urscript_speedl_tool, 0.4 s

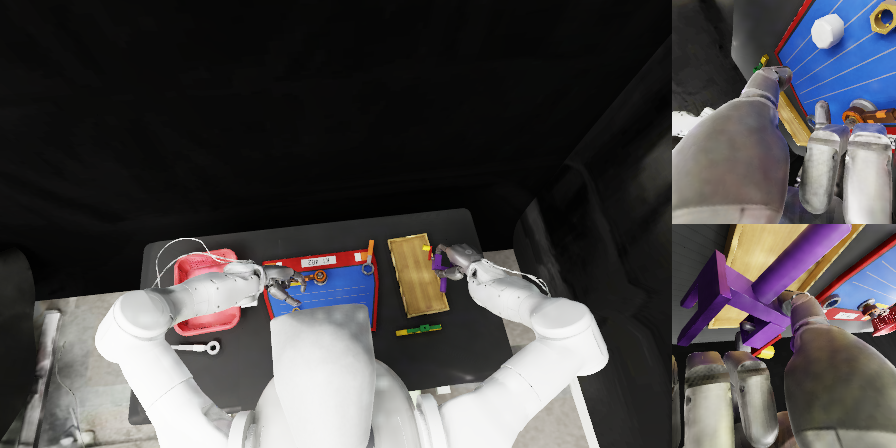R 326 1199 423, -31 95 10, -18 5 -98, 47, tips -53 -67 199, -51 -126 199, -26 -77 96, -8 -80 90, 10 -87 79. L -123 1162 306, 49 74 -46, 14 45 88, 40, tips -50 71 195, -48 120 196, -25 79 99, -6 81 93, 14 87 83. Camera 1295, -1 90 43, 100 1 0

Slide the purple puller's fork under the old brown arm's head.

speedl(in_tool([-0.247, 0.055, -0.019, 0.10, -0.56, -0.01]), a=5) # right
rq_move(255) # right
set_thumb([0.000, 0.000, 0.000]) # right
set_index([0.000, 0.000, 0.000]) # right
set_middle([0.000, 0.000, 0.000]) # right
set_ring([0.000, 0.000, 0.000]) # right
set_little([0.000, 0.000, 0.000]) # right
speedl(in_tool([-0.081, -0.022, -0.072, 0.31, -0.70, -0.94]), a=5) # left
rq_move(153) # left
set_thumb([0.001, 0.002, -0.001]) # left
set_index([0.000, 0.000, 0.000]) # left
set_middle([0.000, 0.000, 0.000]) # left
set_ring([0.000, 0.000, 0.000]) # left
set_little([0.000, 0.000, 0.000]) # left
